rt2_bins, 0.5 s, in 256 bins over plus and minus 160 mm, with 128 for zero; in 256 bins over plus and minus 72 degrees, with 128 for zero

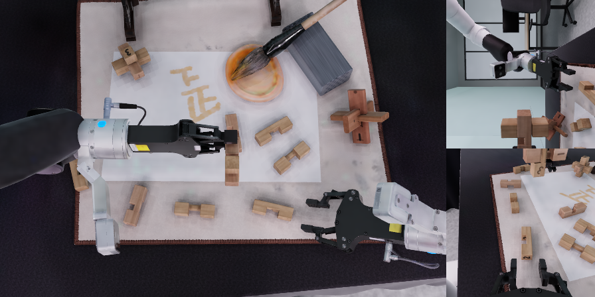R 298 -129 36, 24 88 -42, 96 -27 -1, 32. L 390 -2 140, -5 -100 0, -1 0 -100, 17. Camera 143 -5 860, 31 1 -95, -3 -100 -2

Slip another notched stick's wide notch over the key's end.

0 134 149 118 128 128 128 139 128 128 128 128 128 128 255
